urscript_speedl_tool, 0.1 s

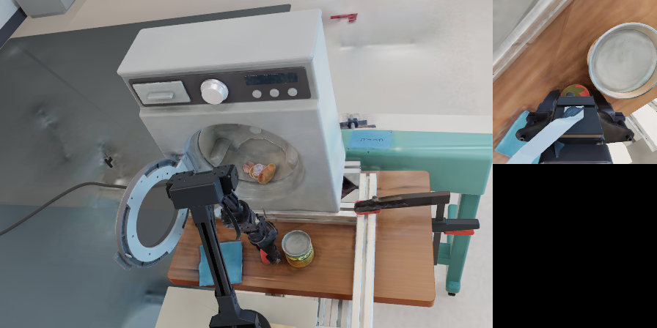R -190 898 501, 3 99 11, 60 7 -79, 38. Camera 923, -20 74 64, 97 26 0

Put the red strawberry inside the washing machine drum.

speedl(in_tool([-0.003, 0.004, -0.092, 0.00, 0.00, 0.00]), a=5)
rq_move(94)
